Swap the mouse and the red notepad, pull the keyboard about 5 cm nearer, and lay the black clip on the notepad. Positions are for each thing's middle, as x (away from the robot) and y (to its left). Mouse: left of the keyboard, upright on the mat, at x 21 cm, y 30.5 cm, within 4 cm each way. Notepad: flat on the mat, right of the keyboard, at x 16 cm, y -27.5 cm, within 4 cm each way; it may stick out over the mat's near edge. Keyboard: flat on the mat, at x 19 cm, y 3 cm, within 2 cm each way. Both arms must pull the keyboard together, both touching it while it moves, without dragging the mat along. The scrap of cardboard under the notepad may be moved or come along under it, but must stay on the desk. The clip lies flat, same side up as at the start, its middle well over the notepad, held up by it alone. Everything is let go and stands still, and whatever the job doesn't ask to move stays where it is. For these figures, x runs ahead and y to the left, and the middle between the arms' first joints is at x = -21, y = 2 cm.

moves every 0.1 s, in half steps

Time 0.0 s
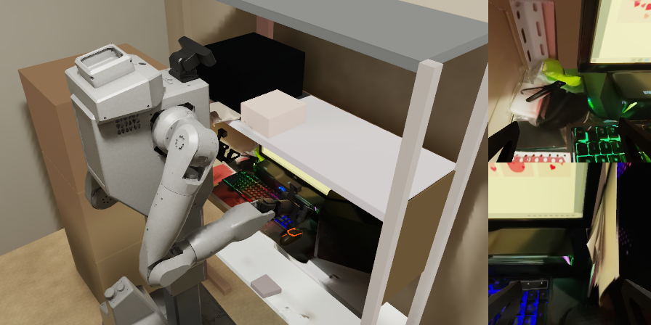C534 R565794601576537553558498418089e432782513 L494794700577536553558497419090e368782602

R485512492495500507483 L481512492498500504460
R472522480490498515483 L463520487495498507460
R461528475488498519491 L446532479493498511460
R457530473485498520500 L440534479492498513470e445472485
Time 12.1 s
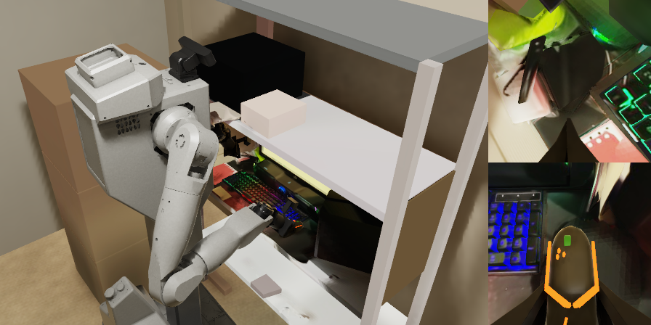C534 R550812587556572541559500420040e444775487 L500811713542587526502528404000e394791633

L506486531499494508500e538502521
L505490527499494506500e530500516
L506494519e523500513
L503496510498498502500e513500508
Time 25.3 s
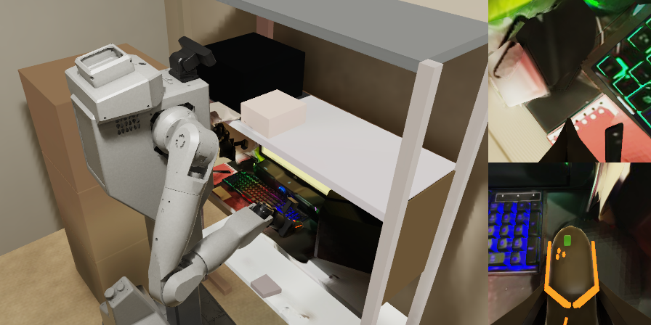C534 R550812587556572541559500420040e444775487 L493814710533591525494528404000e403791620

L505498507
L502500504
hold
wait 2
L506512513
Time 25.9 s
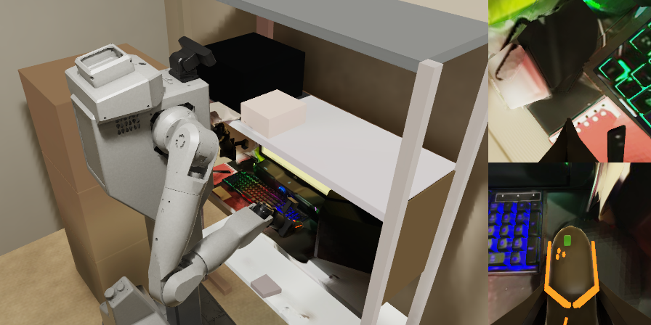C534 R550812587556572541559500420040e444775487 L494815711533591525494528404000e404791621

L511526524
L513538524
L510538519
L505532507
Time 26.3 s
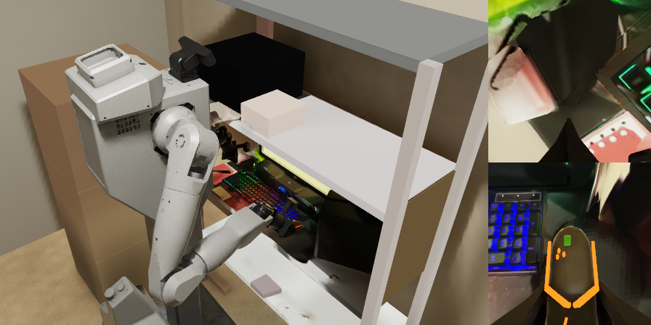C534 R550812587556572541559500420040e444775487 L496821715533591526494529405000e406791622

L502522502
L502518498
L500516496e492500503
L497518496e486500502
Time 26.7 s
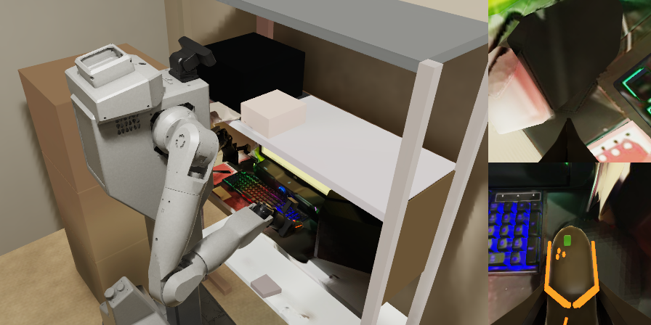C534 R550812587556572541559500420040e444775487 L496824716533591525494529404000e407791622

L495516495
L485516494
L481516488
L476510481
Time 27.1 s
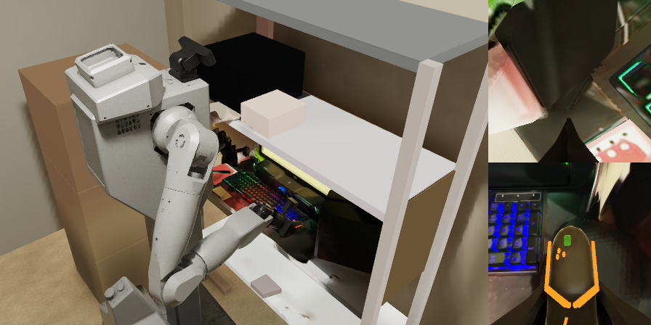C534 R550812587556572541559500420040e444775487 L495827715533591526494529405000e404791622

L471506474
L462506467
L458508461e449494470
L455508456e443492469
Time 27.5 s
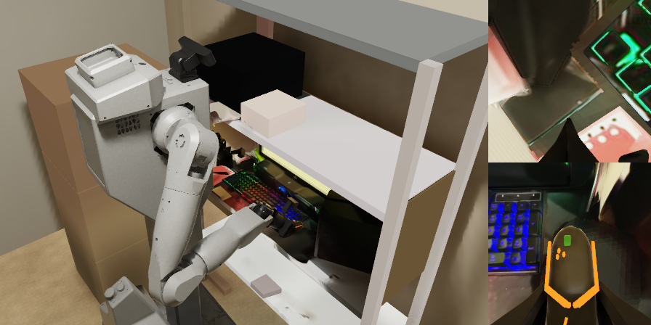C534 R550812587556572541559500420040e444775487 L489826710534590527494530405000e398791616

L453510458
L465510472
L471508474
L471510474
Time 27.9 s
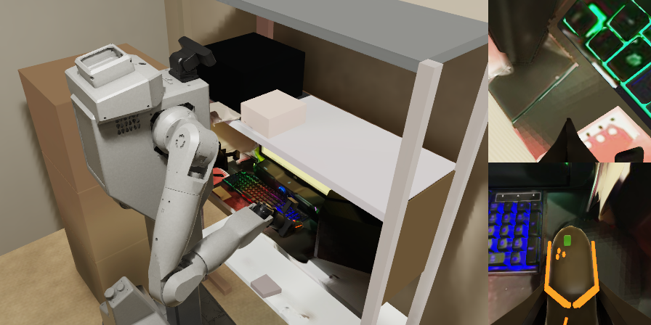C534 R550812587556572541559500420040e444775487 L484826706534590527494531405000e392790612

L469510472
L477512477
L480512479e475494493
L482512480e474494495
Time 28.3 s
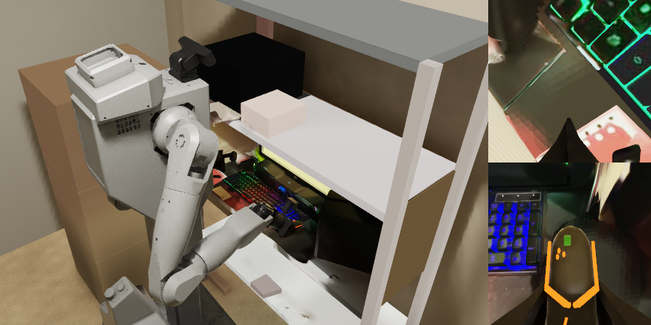C534 R550812587556572541559500420040e444775487 L480825703535590527495531405000e388788609

L478514479
L478514481
L482514484
L482514484
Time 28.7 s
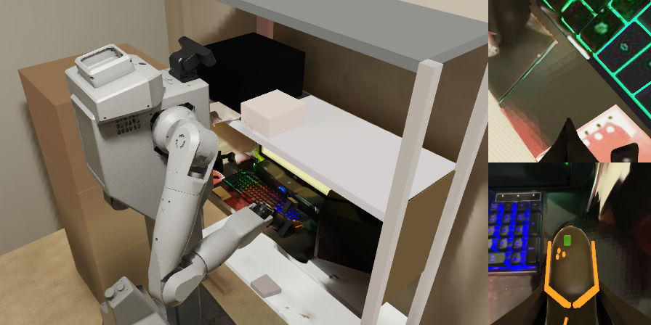C534 R550812587556572541559500420040e444775487 L478825701535590528494531405000e385788608

L482514484
L486514484
L490514487
L491514489
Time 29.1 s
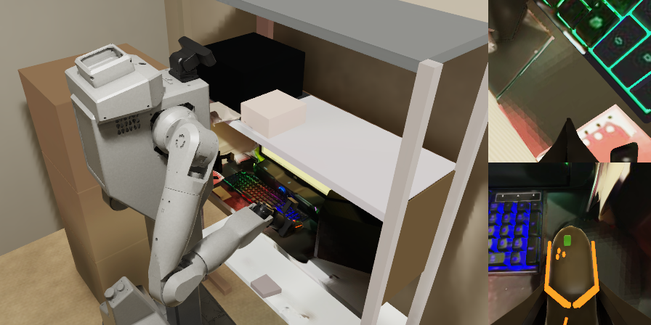C534 R550812587556572541559500420040e444775487 L477825700534590528494532405000e384787607

L491514489
L491512489
L491512489
L491514489
L493512491
L493512491
L493512491
R487500527500492498500 L500504496
R474500551502486498500 L506496501
R466498566502480498500 L508480503
R472496565502480498500e549506494 L511464505
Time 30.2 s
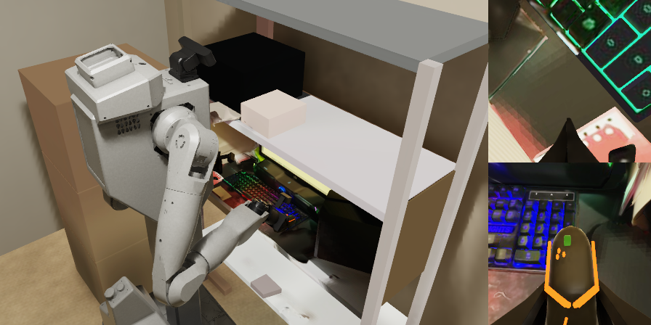C534 R543812597552571548567501426040e447775487 L477825698533592524494527404000e384788608

R476494566502480498500e557508493 L512450514
R491496539500488498500 L510460515506500499500
R491496539500490496500 L512450516511500495500e514502498
R478498552500486498500 L511440511513502492500e512500487
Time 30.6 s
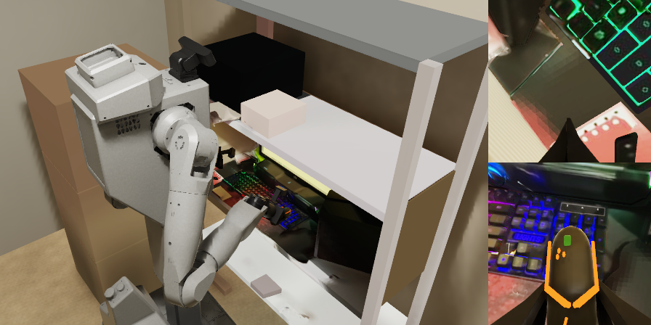C534 R540811607548570553574500433040e455777487 L478817700533591527494530405000e385788610

R464500568502480500500e555510509 L511428507514502488500
R485496544500488498500e552504500 L507452505509502491500
R495494538500488496500 L503460506513502492500
R490496549500486496500 L503458506520502488500
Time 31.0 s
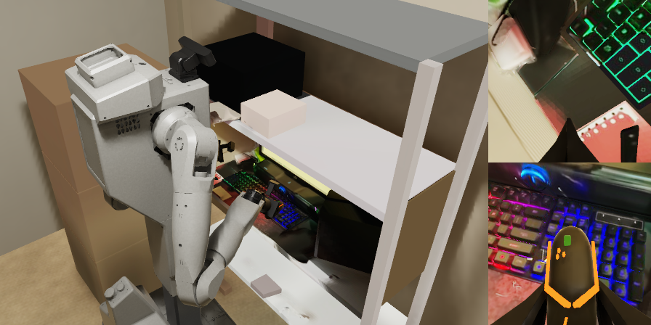C534 R534811617542569558581500441040e463778488 L479809701539586533495538408000e385788608

R467498571502480500500 L502448502522502483500
R482496546500488498500 L500466498511502489500
R487494545502488498500e546506516 L500468498511502489500e470492494
R481498554500484498500e556508519 L502456504518502486500e462490497
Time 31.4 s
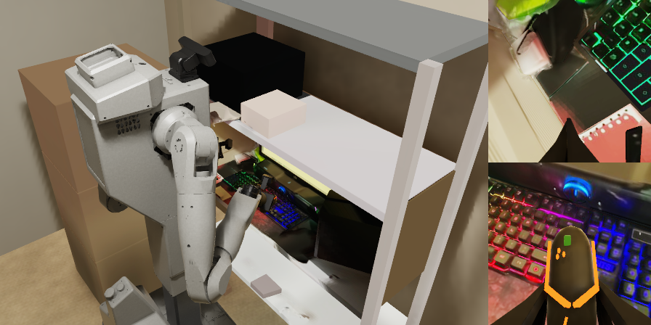C534 R528811628535569563587500451040e470780492 L480802701547578541498547412000e381786603

R469498569502478498500 L501444506522502485500
R495494542500490496500 L498466500513502492500
R490494545502490498500 L502466498513502490500e468490500
R475496557500486500500e546510536 L504454500518502486500e459488503
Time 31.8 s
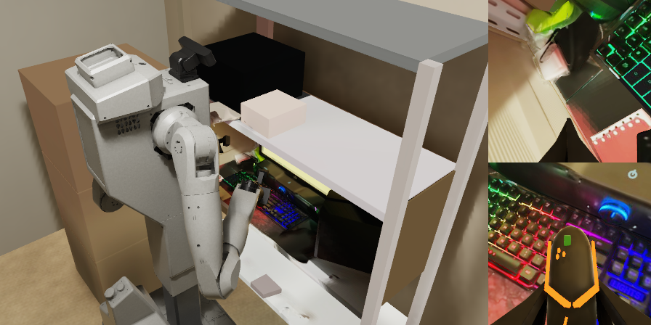C534 R523811638530568567592500460040e478782497 L480795701553570548502556417000e376784601

R459500572500482502500e553510545 L500444502522504485500
R488492547502488498500 L496464503515502490500
R501490544502492496500 L500466500513502490500
R481496556500488498500 L504456502518502486500e465488504
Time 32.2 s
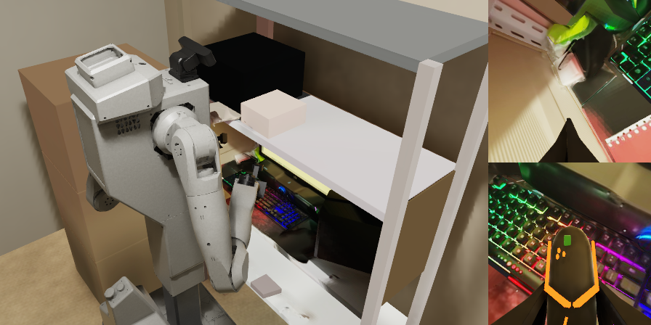C534 R519811648524568569595499468040e486783504 L479788701559560555505565424000e370782599

R459502570500482500500 L502444502522502483500e457486507
R476494551502488500500e538504539 L498464498513502492500
R486490549502492498500e541502541 L498466502513502492500
R487494555498490498500 L502454502518502486500
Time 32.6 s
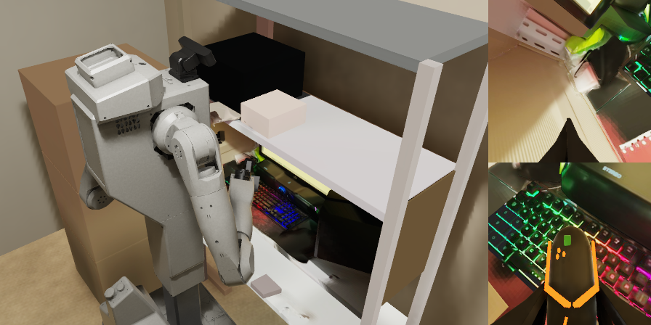C534 R511811657517568571597501477040e491785511 L479783701563552558508570429000e365780599

R478498568498486498500 L504444500522502483500e472488499
R480492552500490500500 L498464498513502490500e471490509
R476490551502490500500 L500468498513504492500
R475494557500488500500e540498555 L502452502520502486500
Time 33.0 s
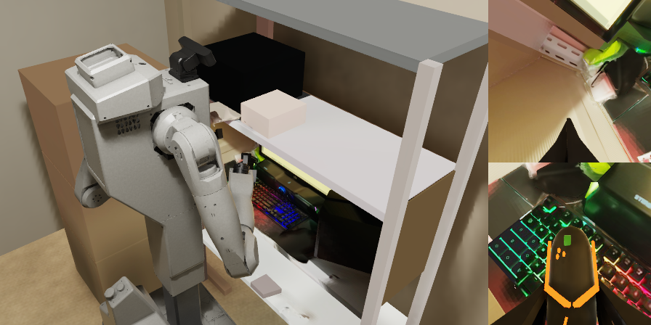C534 R506812668511569571599499485040e496786521 L479775701568537563514578439000e360777599

R464502568498484502500e546496566 L502444500522502483500
R484490552500492500500 L500464498511502489500e481492504
R491482555502494496500 L500466498511502489500e481492508
R474494561500488498500e533494560 L500452502520502486500
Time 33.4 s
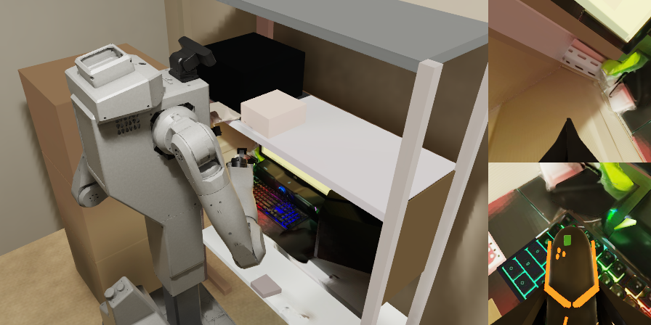C534 R501812678506570571600499493040e502785531 L479768701571524566521582447000e358776598

R457502569498484502500e539490573 L502444498522504483500
R480488552502490500500 L500464498513502490500
R493480556504492498500 L500462500513502490500
R476494562500488500500 L500450500518502486500
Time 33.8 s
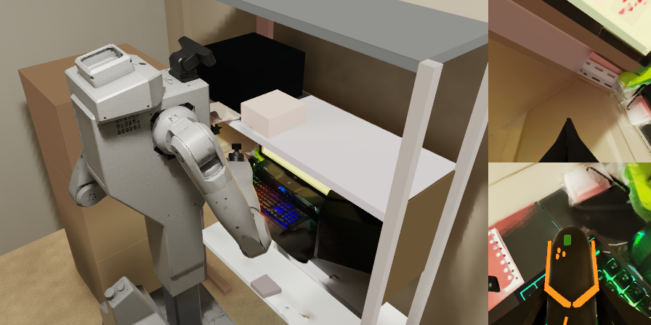C534 R496812688499570571600499501040e507784542 L479761701574511566527585455000e356775597

R462502568496484500500 L500444500520502482500
R469490553500490500500e529484558 L500462498513502490500
R475482555502490500500e533478558 L500462500513502490500e493500509
R481492560500488498500 L500452500518502486500
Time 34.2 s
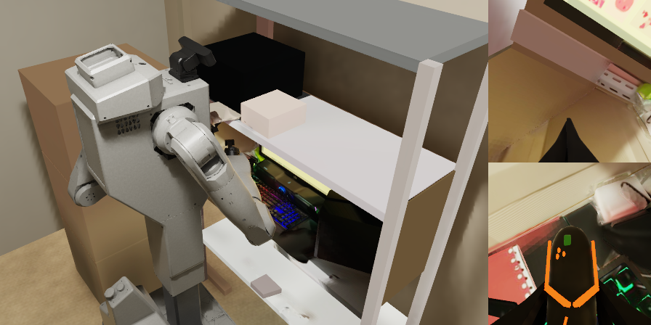C534 R488813697492572569599500510040e511781553 L479754701575499566534587464000e355774597

R487498561500490498500 L500452498518502486500
R473504557502490500500 L500464498513502490500
R466520550502492500500e511482556 L500468500511502491500
R479542538e509484541 L500478500509502495500
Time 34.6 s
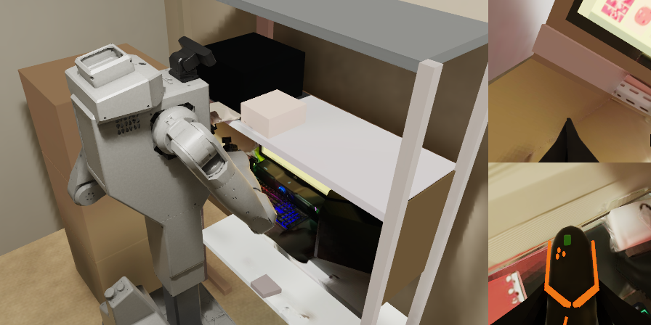C534 R483817707488571569599500516040e513778563 L479749701575489565539587470000e355774598

R493546527 L502486500504500497500
R506530519 L502488500
R499522510 L500486500
R493514505 L500486500
